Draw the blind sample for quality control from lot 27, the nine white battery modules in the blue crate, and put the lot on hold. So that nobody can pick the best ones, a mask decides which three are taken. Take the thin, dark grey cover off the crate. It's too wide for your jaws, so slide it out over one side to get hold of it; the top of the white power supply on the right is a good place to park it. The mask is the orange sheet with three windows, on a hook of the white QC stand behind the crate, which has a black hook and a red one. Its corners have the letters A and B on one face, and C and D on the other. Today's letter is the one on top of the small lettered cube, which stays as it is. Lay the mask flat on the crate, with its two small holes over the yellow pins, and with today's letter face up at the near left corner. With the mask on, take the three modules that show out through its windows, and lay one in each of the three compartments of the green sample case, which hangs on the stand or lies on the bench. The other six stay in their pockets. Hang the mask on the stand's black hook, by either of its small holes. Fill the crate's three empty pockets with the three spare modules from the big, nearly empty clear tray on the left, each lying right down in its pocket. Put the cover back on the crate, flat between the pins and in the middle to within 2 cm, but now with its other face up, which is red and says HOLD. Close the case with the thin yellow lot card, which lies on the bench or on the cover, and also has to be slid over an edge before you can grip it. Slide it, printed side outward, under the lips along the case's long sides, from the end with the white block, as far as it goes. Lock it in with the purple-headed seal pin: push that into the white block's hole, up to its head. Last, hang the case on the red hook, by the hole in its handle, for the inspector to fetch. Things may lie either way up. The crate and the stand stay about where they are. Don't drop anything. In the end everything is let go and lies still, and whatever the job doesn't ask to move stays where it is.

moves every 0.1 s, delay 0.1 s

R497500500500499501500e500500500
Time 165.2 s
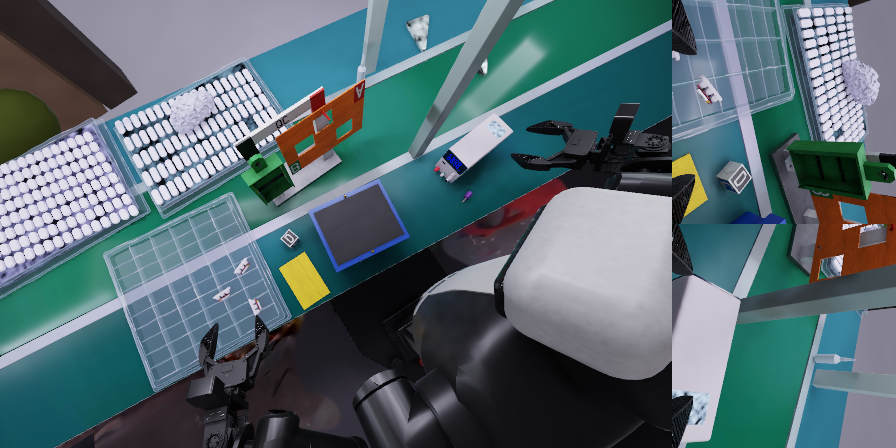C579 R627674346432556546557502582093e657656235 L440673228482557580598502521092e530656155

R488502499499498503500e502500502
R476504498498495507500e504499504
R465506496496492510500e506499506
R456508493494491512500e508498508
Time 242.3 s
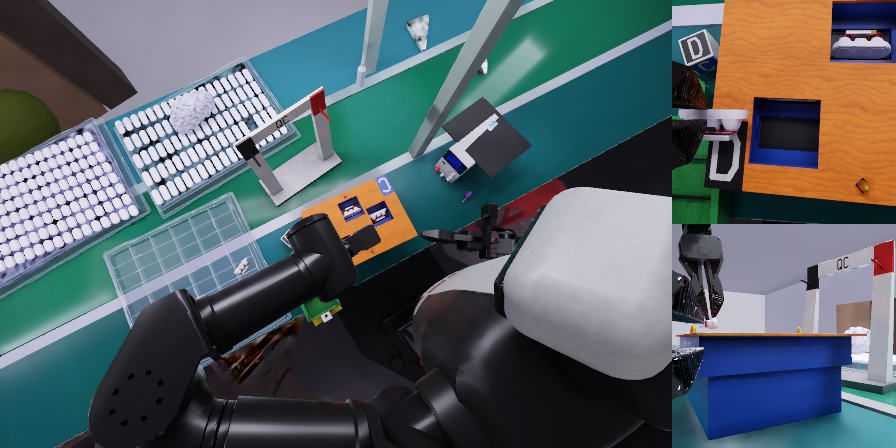C579 R567703283401500516500600500020e676640236 L489694264492599511547514413007e451584215

L476497474500494499494e494507448
L485498478500495498494e498508459
L491499486500497499494e499506473
L496499494e500503489
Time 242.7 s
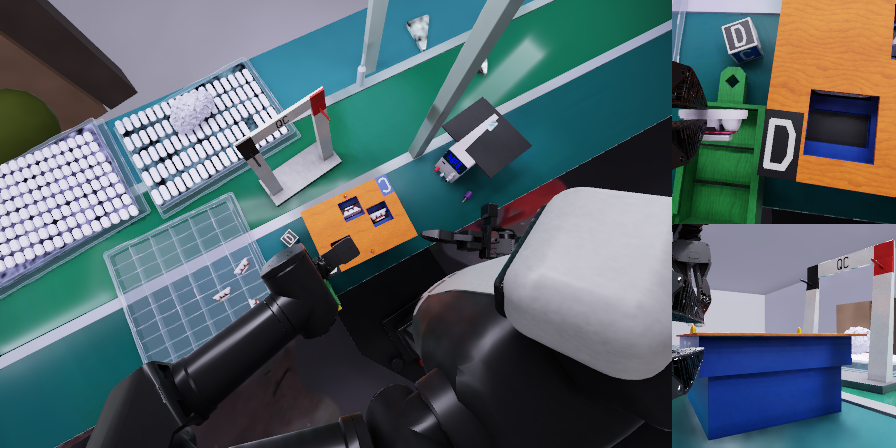C579 R567703283401500516500600500020e676640236 L480693255493599510552512416007e449586197

hold
hold
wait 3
L498506498e500502499
L496520493500501500494e500508495
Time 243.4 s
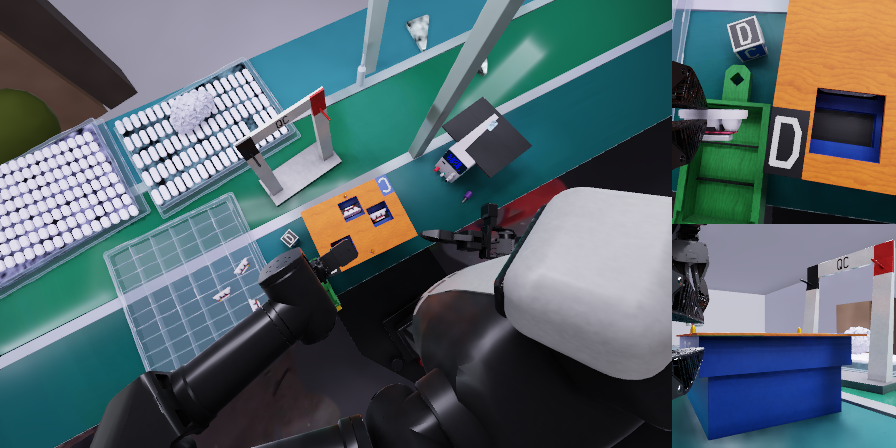C579 R567703283401500516500600500020e676640236 L479693254493599510553512416007e449588194

L494536485501502501494e500516490
L497548472500502501494e500521486
L503550464499503500494e501521484
L507543464499504499494e502517485
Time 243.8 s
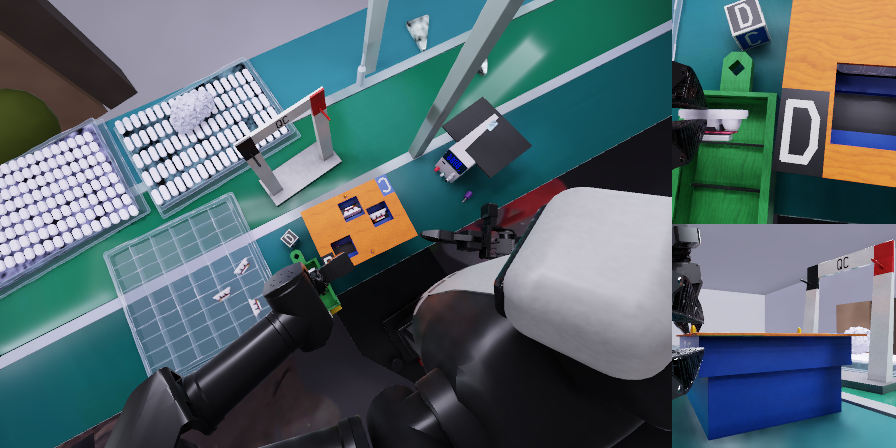C579 R567703283401500516500600500020e676640236 L477707249491599514549516415007e449593190

L507528472499503499494e502511489
L503513485e501505495
L501503496
hold
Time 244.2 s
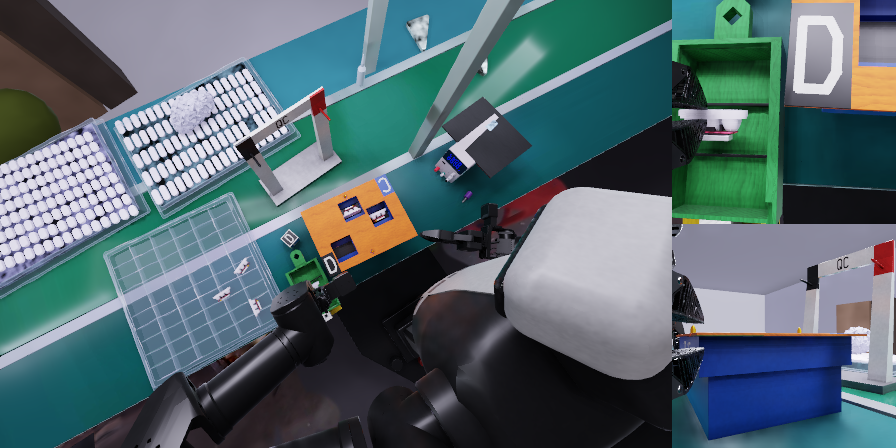C579 R567703283401500516500600500020e676640236 L479716240493599513546515413007e449597187

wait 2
L499506501
L500512500
L501513499
L501512500
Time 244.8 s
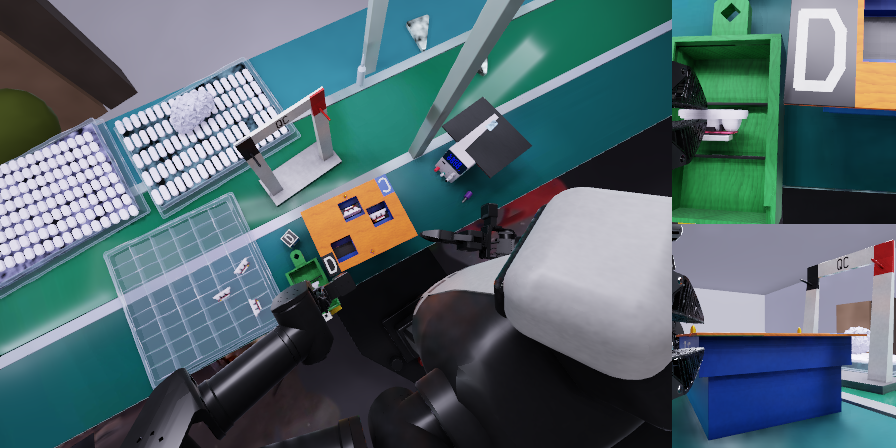C579 R567703283401500516500600500020e676640236 L479719240493599514547516413007e449598188

L500511501
L500509500
L500507500
L500507501
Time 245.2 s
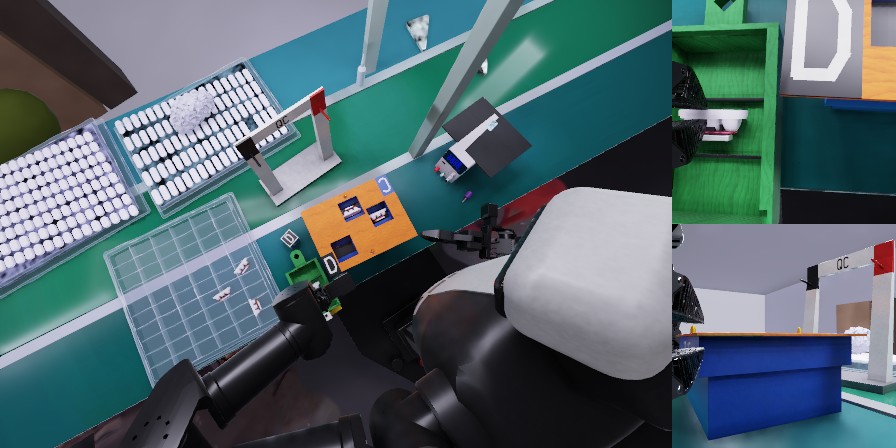C579 R567703283401500516500600500020e676640236 L479723240493599514547515413007e449600190

L500506501
L501504501
L501502501500500500514
L500501501500500500508
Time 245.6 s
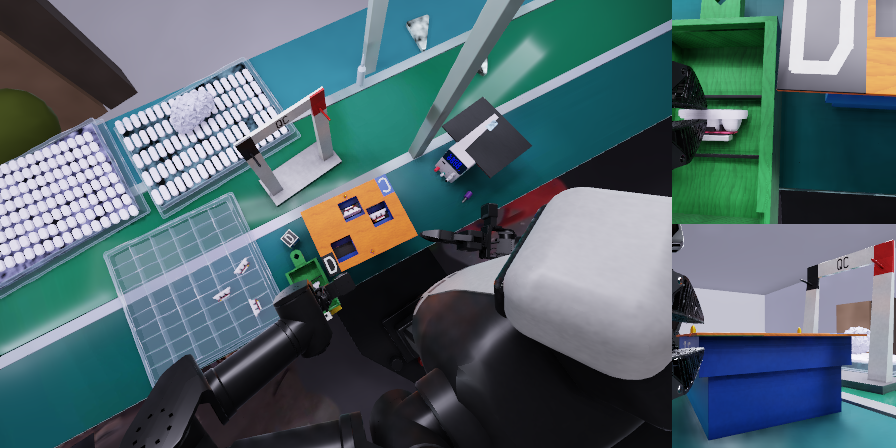C579 R567703283401500516500600500020e676640236 L479724240493599513547515413007e449600191

L500500501500500500506
L500500501
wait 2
L500494500
L500489500
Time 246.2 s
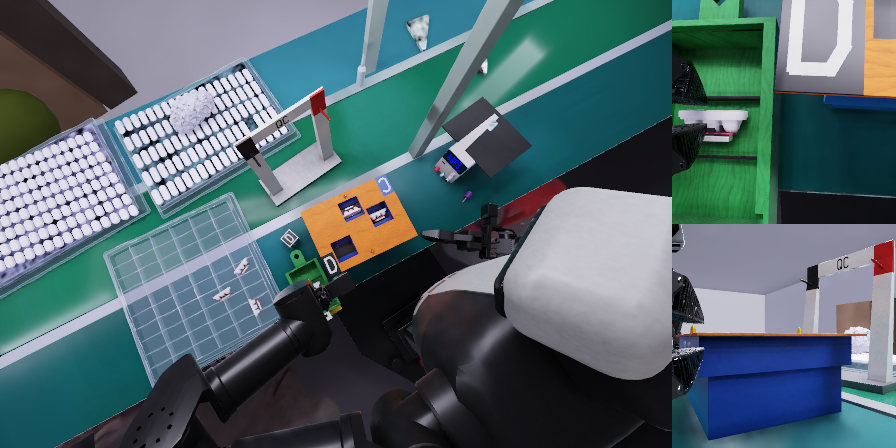C579 R567703283401500516500600500020e676640236 L479724240493599513547515413014e449600191

L500488500
L500488500
L500486500
L500488501
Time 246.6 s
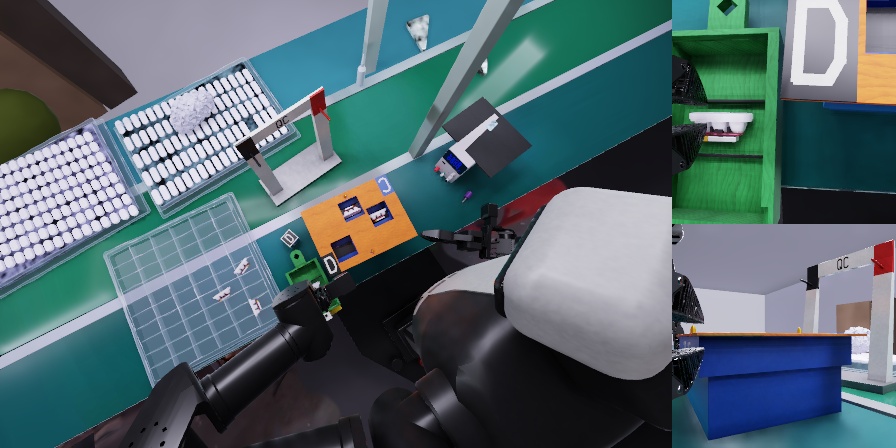C579 R567703283401500516500600500020e676640236 L479719240493599513547515413014e449598189

L500494501
hold
hold
hold
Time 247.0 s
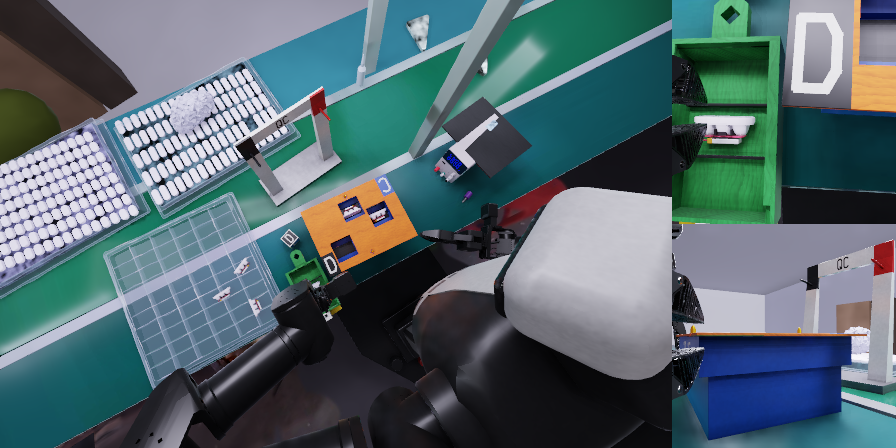C579 R567703283401500516500600500020e676640236 L479717241493599514547515413014e449597188

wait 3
L497498503499500500500e499498505
L489494512496501502500e498495518
L482487528493503504500e497491537
L484477545491503504500e499488552
L495469556492502502500e503486559
